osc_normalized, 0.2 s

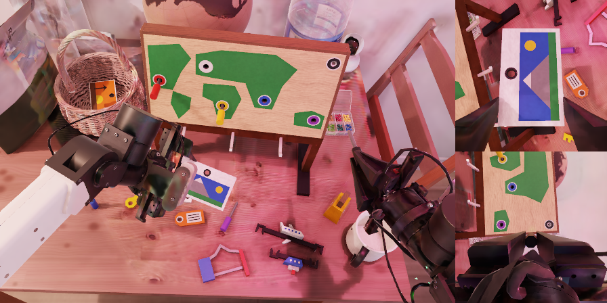R 295 -214 344, 91 36 -22, 27 -9 96, 14. L 326 62 221, 32 -48 -82, -77 37 -52, 67. Camera 0 4 849, 52 -3 -85, -1 -100 3

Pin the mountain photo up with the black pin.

[0.000, 0.000, 0.000, 0.000, 0.000, 0.000, 1.00, 0.074, -0.096, 0.021, 0.007, -0.077, 0.006, 0.39]
